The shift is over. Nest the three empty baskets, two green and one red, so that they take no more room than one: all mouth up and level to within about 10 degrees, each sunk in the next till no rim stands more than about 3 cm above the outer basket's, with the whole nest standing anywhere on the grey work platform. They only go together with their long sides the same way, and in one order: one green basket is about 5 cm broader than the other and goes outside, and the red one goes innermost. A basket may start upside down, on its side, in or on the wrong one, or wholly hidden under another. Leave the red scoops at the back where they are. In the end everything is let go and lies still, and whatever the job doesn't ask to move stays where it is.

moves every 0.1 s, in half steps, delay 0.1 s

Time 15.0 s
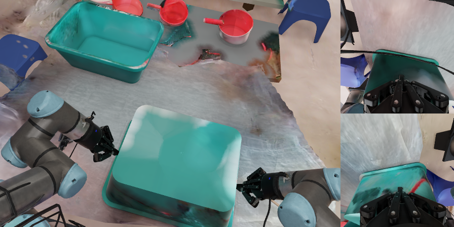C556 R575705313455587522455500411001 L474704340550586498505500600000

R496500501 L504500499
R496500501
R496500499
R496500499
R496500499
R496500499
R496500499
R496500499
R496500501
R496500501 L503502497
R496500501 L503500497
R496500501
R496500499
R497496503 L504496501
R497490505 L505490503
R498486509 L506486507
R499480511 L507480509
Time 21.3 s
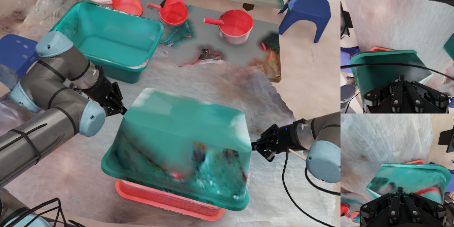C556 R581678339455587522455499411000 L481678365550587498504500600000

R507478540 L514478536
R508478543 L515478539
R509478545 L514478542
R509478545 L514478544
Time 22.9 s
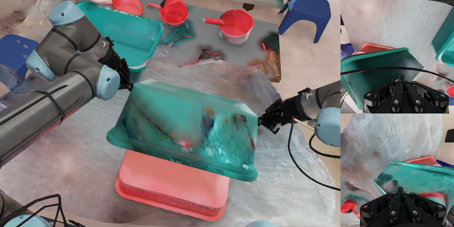C556 R586671358455587522455499411000 L486671385550587498504500600000

R510490551 L515490548
R510490551 L515492548
R510492549 L515492546
R507494540 L512494536
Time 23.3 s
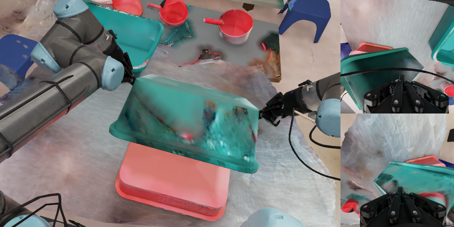C556 R588670363455587522455499411000 L488670390550587498504500600000

R506494538 L514494534
R506494536 L513496532
R505496534 L512496530
R505496534 L512498530
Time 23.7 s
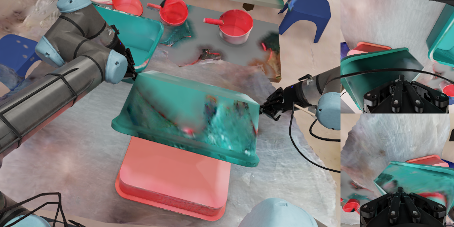C556 R589670368455587522455499411000 L489669395550587498504500600000

R505496532 L510498528
R504496530 L509498526
R504496528 L509498524
R503498526 L510498522
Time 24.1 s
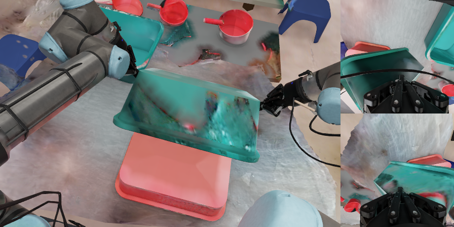C556 R590669372455587522455499411000 L490669398550587498504500600000

R503498524 L510498520
R504498522 L509498518
R502498520 L509498516
R501498518 L508498514
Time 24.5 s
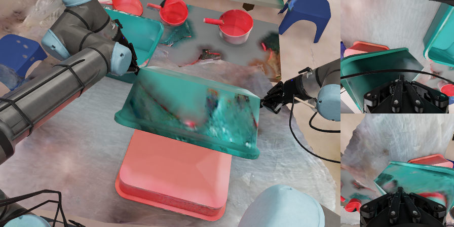C556 R591669374455587522455499411000 L491669401550587498504500600000

R500498516 L506500513
R500498515 L505500511
R500498515 L505500509
R499498513 L507498509
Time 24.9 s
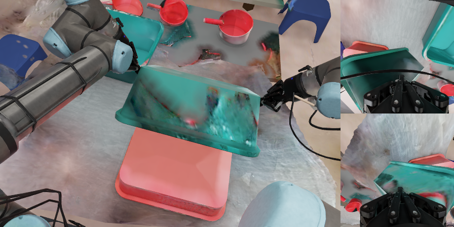C556 R591669375455587522455499411000 L491669402550587498504500600000

R499498513 L507498509
R501498512 L507498509
R499498513 L507498509
R499498511 L506500507
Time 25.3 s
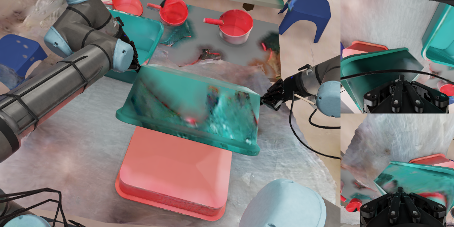C556 R591670376455587522455499411000 L491669403550587498504500600000

R499498511 L504500507
R499498511 L504500507
R499498511 L506498507
R499498513 L507498509
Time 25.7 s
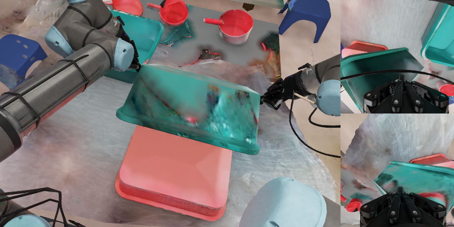C556 R592670377455587522455499411000 L492669404550587498504500600000

R499498513 L507498509
R499498511 L506498507
R498498509 L505498505
R498498507 L505500503
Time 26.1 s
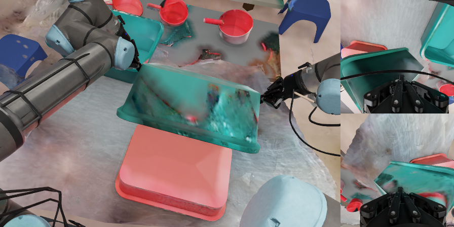C556 R592670378455587522455499411000 L492669405550587498504500600000

R497498505 L504500501
R497498505 L504500501
R497498505
R497498505
R497498503 L504498501
R497498503 L504496501
R497498503 L504496501
R497498503 L502498499
R497498503 L502498499
R497498503
R497498503
R508498500 L513498496
R520498497 L523498494
R531500493 L535500490
R541500491 L542500488
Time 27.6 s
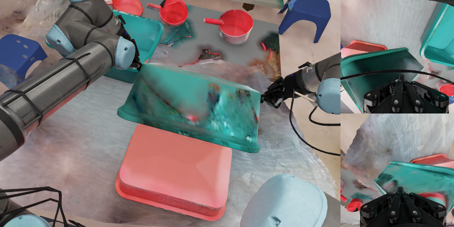C556 R593670379455587522455499411000 L493669406550587498504500600000

R533500493 L535502490
R533500493 L535502490
R533502493 L533504491
R529502494 L529504492
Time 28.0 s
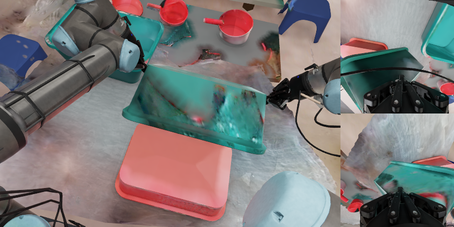C556 R597670377455587522455499411000 L497669404550587498505500600000

R531502493 L529504492
R531502493 L527504492
R531502493 L527504492
R527502494 L521506494
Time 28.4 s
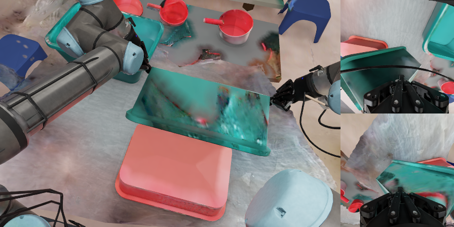C556 R600670377455586522455499411001 L500669403550586498505500600000

R526502495 L519506495
R524502495 L519506495
R524502495 L519506495
R524502495 L517506495
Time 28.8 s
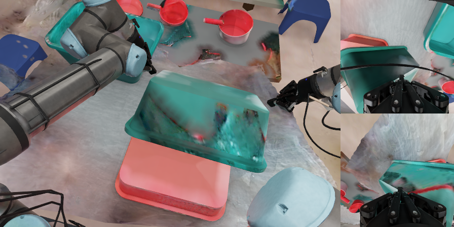C556 R603670376455586522455499411001 L503670403550586498505500600000

R520502497 L513504496
R516504498 L512506497
R514504498 L512506497
R512506499 L512506497
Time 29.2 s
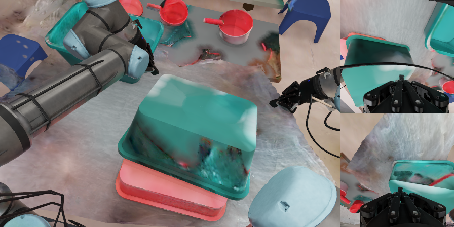C556 R605671376455586522455499411001 L505670402550586498505500600000

R510506499 L512506497
R508506500 L508506498
R506506500 L506508498
R506508500 L504508501
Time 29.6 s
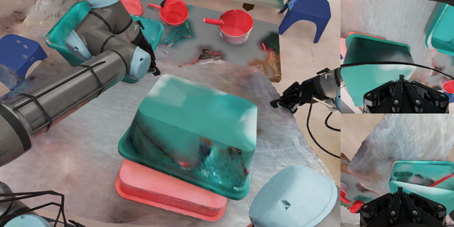C556 R605671375455586522455499411001 L506670402550586498505500600000

R504510501 L502510501
R504510501 L502510501
R502508501 L501510502
R502508501 L501510502
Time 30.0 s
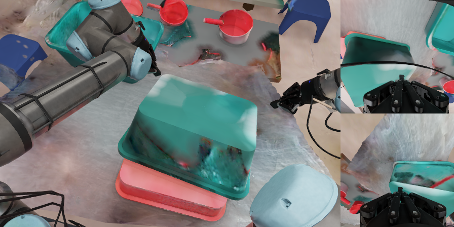C556 R606672376455586522455499411001 L507671402550586498505500600000

R502508501 L500510500
R501508502 L500510500
R500506500 L500512500
L499512502
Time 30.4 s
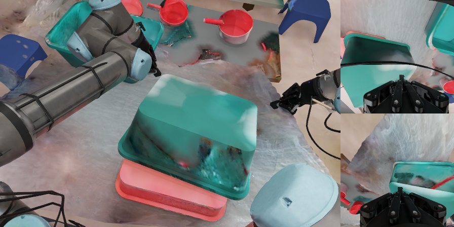C556 R606673376455586522455499411001 L507671402550586498505500600000

L499512502
L499512502
L499510502
L498508501
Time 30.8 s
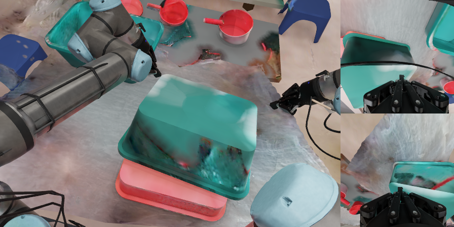C556 R606673376455586522455499411001 L507672402550586498505500600000

L498506501
L498504501
hold
hold
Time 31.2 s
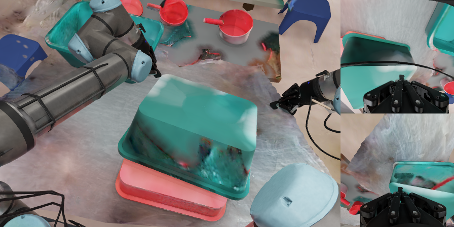C556 R606673376455587522455499411001 L507673402550586498505500600000

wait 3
R499502488 L490502494
R498504478 L480504489
R495506466502502499500 L470506483
R495508460 L465504479500502500500
R494508456 L460504476
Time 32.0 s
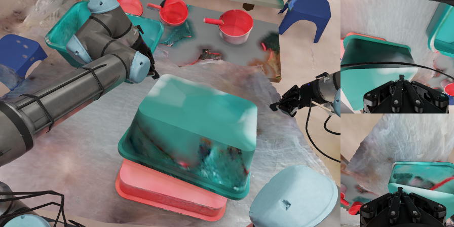C556 R606674374455586522455499411001 L505674401550587497505501600000

R493508454502504499500 L460506476
R493510454 L458506475500504500500
R493510454 L458506475
R493510454 L459506474
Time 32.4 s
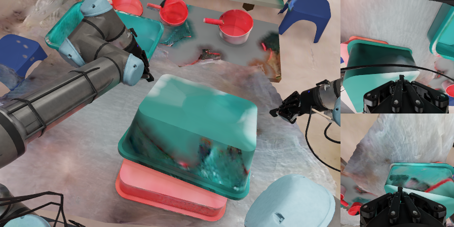C556 R605675368455586523454500411001 L500675398550587497506501600000

R493510454500504500500 L459506474
R493510454 L461508473502504499500
R493512452 L461510473
R491514453 L465510472
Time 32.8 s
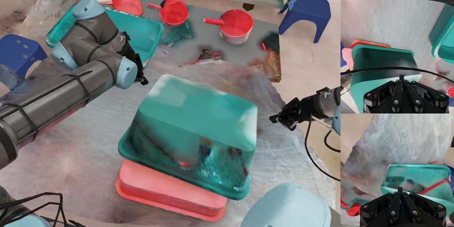C556 R604676363456586524452500412001 L495677395550587496507501600000

R491516453 L467512472
R489516455500502500500 L470512473500504500500
R489518455 L472514473
R488518458500504500500 L475514472
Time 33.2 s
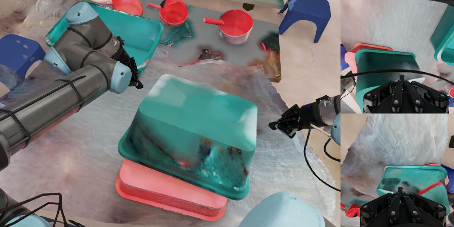C556 R603678357456586524452499412001 L491678392549587496508500600000

R488520458 L477516469
R488520458 L481518468
R486522458 L483518469502502499500
R486524458502504499500 L485520469
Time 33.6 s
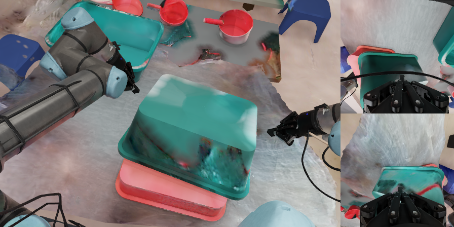C556 R601681351456586524450499413001 L488681388549587495509501600000

R485524461 L487520468502504499500
R485524461 L487520468
R483524461 L489522468
R483526461 L491522467
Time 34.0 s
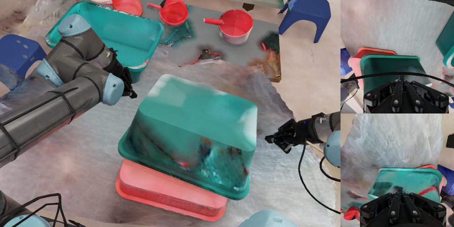C556 R599683347456586525449500414001 L486684385549587494510500599000

R483526463500502500500 L491522469
R488520472 L495516474499502498500
R489518474 L495514476
R491518474 L496514478
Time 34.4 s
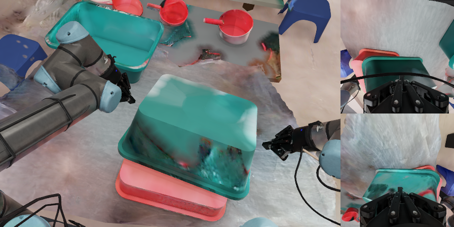C556 R597686343456586526449500414001 L485687381549587494511501599000

R491516476499502498500 L497512480502502499500
R491516476 L497512480
R492514477 L497512480
R492514479 L495510483502502499500
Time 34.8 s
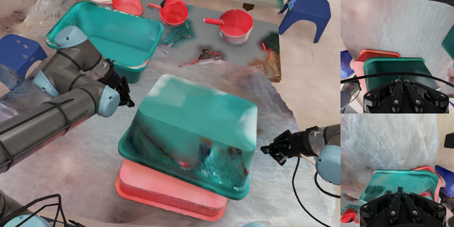C556 R596688340457587526448499414001 L485688379549587494512501599000

R493512481 L496510485
R493512483 L496508485
R493512483502502499500 L498508486
R496510485 L498506486
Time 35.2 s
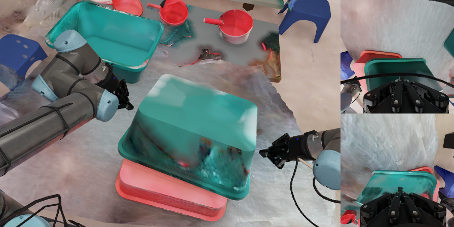C556 R595690337457587526448499415001 L484690377549587494512500599000

R496510487 L499506488
R497508488 L499504490500502500500
R495508489 L499504490
R495506491 L500502492
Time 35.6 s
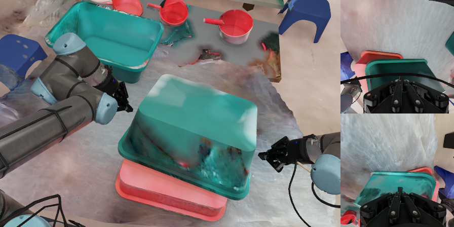C556 R594691336457587526447500415001 L483691376549587494513500599000

R496506493 L500502492
R498504492 L500502492
R498504494 L500502494
R498504494 L500502494
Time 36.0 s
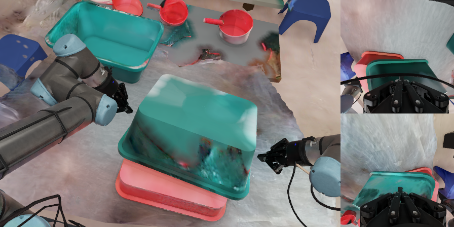C556 R594692334457587526447500415001 L483692374549587493513501599000

R498504494 L500502494
R498504494 L500502494
R498504494 L500500494
R498504494 L500500494
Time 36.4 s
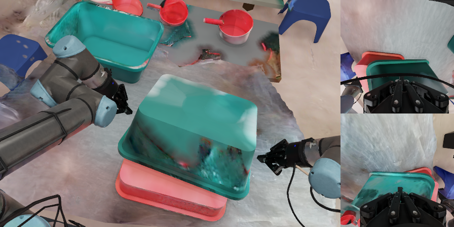C556 R593692334457587526447500415001 L483692374549587493513501599000

R498504494 L498500494
R498504494 L499500496
R498504492500502500500 L499502496
R498504494 L501500496
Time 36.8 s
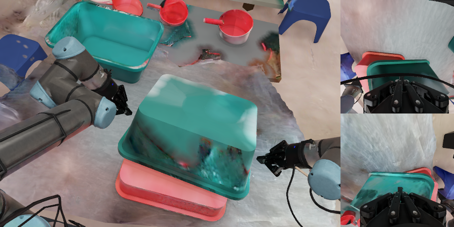C556 R593693333457586526447500415001 L483693373549587493513501599000

R498504494
hold
hold
hold
